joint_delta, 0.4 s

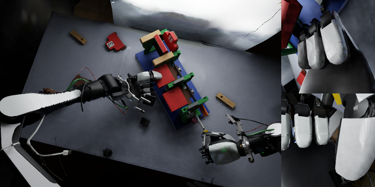R joints -44 -46 67 -101 83 -62, 285 -190 97, 5 4 -100, 67 -74 0, 14, tips 44 94 69, 47 53 74, 26 78 11, 41 75 -2, 54 74 -18. L joints 30 -66 65 -1 30 -98, 469 47 114, 89 -46 1, 0 -3 -100, 17, tips 40 -93 74, 40 -48 76, 23 -72 15, 36 -75 1, 52 -72 -12. Camera 174 47 985, 24 6 -97, 25 -97 0

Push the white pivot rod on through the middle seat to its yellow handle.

R535479514490495526486t500500500i500500500m500500500 L500500500500500500483i500500500
